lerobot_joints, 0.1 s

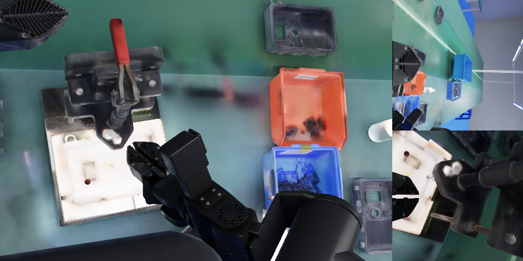R joints 35 -57 15 -144 -47 39 -24, 261 -153 84, 54 35 -77, 54 -84 -1, 6. L joints -7 40 -11 -143 41 46 -37, 347 -16 380, 22 -95 -21, -97 -23 0, 0. Camera 147 -3 866, 17 -29 -94, -6 -96 28
{"right_j1.pos": 34.6, "right_j2.pos": -57.3, "right_j3.pos": 15.5, "right_j4.pos": -143.7, "right_j5.pos": -46.6, "right_j6.pos": 39.2, "right_j7.pos": -23.6, "right_grip.pos": 6, "left_j1.pos": -6.9, "left_j2.pos": 39.7, "left_j3.pos": -11.0, "left_j4.pos": -143.4, "left_j5.pos": 40.6, "left_j6.pos": 45.5, "left_j7.pos": -37.2, "left_grip.pos": 0}

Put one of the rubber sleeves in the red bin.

{"right_j1.pos": 33.0, "right_j2.pos": -53.9, "right_j3.pos": 10.1, "right_j4.pos": -141.1, "right_j5.pos": -49.0, "right_j6.pos": 41.8, "right_j7.pos": -25.3, "right_grip.pos": 0, "left_j1.pos": -6.9, "left_j2.pos": 39.7, "left_j3.pos": -11.0, "left_j4.pos": -143.4, "left_j5.pos": 40.6, "left_j6.pos": 45.5, "left_j7.pos": -37.2, "left_grip.pos": 0}
